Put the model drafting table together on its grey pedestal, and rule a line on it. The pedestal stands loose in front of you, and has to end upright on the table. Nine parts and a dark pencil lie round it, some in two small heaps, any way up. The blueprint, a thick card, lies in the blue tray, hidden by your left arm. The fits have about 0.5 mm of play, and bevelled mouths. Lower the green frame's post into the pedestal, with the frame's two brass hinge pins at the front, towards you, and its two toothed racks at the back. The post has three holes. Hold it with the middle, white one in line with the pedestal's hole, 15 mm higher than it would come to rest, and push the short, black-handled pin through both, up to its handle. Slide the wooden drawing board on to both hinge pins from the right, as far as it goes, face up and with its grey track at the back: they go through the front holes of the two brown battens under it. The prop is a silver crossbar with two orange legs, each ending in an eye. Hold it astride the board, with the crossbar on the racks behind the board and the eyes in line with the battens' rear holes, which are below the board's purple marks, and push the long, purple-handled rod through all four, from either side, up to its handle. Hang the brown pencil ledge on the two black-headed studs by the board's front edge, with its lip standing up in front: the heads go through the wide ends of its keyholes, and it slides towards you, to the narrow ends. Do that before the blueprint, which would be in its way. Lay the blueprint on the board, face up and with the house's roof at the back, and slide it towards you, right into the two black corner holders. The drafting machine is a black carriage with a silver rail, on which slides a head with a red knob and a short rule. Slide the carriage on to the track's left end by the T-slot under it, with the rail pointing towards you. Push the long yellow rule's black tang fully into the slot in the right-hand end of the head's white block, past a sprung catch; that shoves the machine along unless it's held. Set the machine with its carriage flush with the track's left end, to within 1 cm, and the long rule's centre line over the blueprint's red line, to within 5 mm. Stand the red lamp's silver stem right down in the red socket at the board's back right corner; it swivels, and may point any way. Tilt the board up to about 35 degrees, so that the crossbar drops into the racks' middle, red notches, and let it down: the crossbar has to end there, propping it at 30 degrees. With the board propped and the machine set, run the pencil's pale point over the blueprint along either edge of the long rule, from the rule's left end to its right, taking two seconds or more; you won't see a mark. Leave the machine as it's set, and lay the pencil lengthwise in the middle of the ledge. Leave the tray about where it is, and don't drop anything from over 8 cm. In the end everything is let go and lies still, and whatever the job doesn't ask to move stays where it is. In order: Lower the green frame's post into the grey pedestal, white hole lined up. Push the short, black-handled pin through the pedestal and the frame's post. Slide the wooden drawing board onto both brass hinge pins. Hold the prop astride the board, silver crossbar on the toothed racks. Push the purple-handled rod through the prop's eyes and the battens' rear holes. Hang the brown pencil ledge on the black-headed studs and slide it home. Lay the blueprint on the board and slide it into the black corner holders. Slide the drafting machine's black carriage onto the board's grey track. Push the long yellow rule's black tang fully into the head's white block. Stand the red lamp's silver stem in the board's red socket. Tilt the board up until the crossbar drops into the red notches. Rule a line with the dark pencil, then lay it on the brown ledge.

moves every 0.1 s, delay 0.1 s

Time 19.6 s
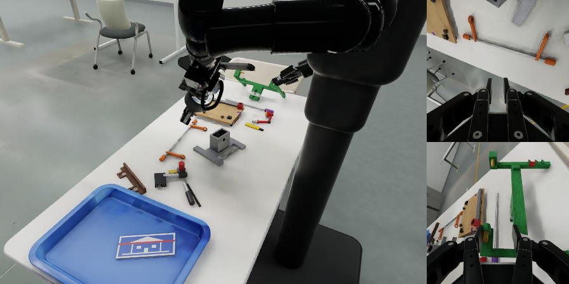C537 R567645549412548502462433436047e645560528 L477633460465576554537458583021e494540382

R501496498
R503498499
R503499499
R504500499
R503501500
